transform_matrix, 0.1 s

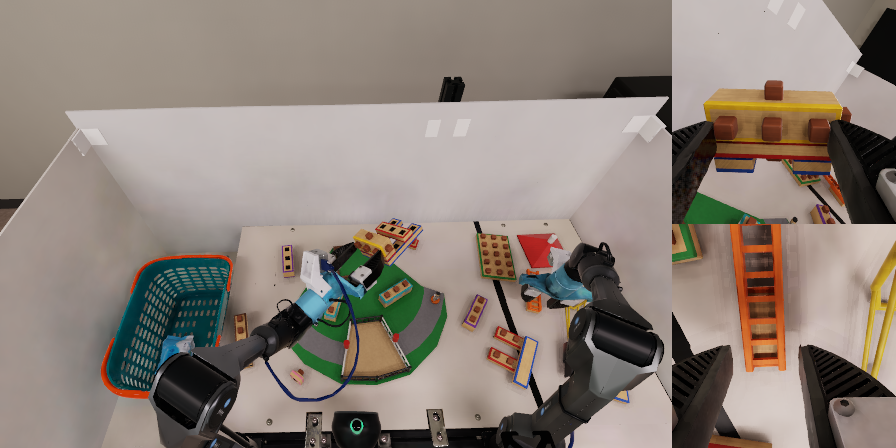R 332 -469 46, 11 -4 -99, -33 -94 0, 44. L 364 6 244, 70 -71 9, -65 -58 49, 76. Camera -80 70 905, 63 0 -78, -2 -100 -1
right matrix: 0.938 -0.328 0.114 0.332 -0.326 -0.945 -0.041 -0.469 0.121 0.002 -0.993 0.046; gripper: 0.044
left matrix: 0.296 -0.649 0.701 0.364 0.405 -0.579 -0.708 0.006 0.865 0.493 0.091 0.244; gripper: 0.076

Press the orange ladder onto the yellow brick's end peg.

right matrix: 0.943 -0.312 0.118 0.333 -0.309 -0.950 -0.041 -0.468 0.125 0.002 -0.992 0.032; gripper: 0.045
left matrix: 0.297 -0.649 0.701 0.364 0.406 -0.578 -0.708 0.006 0.865 0.494 0.092 0.244; gripper: 0.035
